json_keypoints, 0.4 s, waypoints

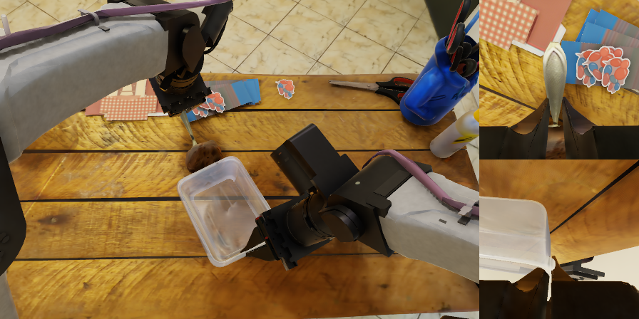R 163 -34 43, -2 40 -92, -91 -39 -15, 2. L 409 78 65, 43 21 -88, 43 -90 0, 13. Camera 67 1 563, 43 -4 -90, -4 -100 3
{"right": {"points": [164.8, -81.6, 152.8, 172.8, -30.0, 44.2, 153.1, -38.4, 40.9]}, "left": {"points": [357.4, 53.0, 170.5, 416.5, 62.9, 65.3, 402.4, 92.6, 65.3]}}

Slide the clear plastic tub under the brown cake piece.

{"right": {"points": [164.4, -82.5, 152.5, 182.5, -26.4, 45.5, 140.7, -44.1, 39.0]}, "left": {"points": [357.4, 53.0, 170.5, 413.7, 68.7, 65.3, 405.2, 86.8, 65.3]}}
